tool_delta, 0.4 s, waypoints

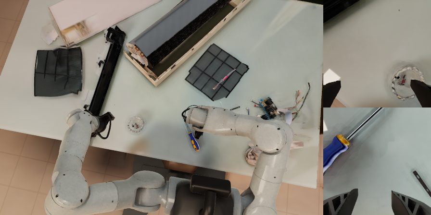R 215 1231 209, 20 98 -1, 33 -6 94, 37. L -276 1146 209, 19 97 17, 72 -26 64, 79. Camera 1306, 0 97 25, 100 0 0

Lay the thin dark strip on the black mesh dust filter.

R498559506489488440487 L500500500500500500501
